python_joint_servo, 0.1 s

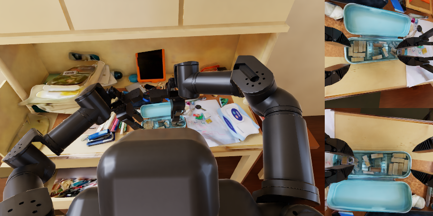R joints 72 -165 -56 -76 -50 38 53, 546 -73 60, 2 9 -100, 99 10 2, 20. L joints -61 37 -60 -90 6 43 -71, 529 91 52, 3 -49 -87, -100 -2 -3, 39. Camera -65 -8 803, 68 -1 -74, -4 -100 -3
right.servo_j([1.252, -2.876, -0.978, -1.328, -0.873, 0.656, 0.922])
right.gripper.move(0.020)
left.servo_j([-1.072, 0.643, -1.051, -1.578, 0.098, 0.749, -1.234])
left.gripper.move(0.039)

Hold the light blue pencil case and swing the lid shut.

right.servo_j([1.318, -2.927, -0.994, -1.264, -0.878, 0.672, 0.890])
right.gripper.move(0.000)
left.servo_j([-1.043, 0.659, -1.009, -1.597, 0.131, 0.802, -1.213])
left.gripper.move(0.038)
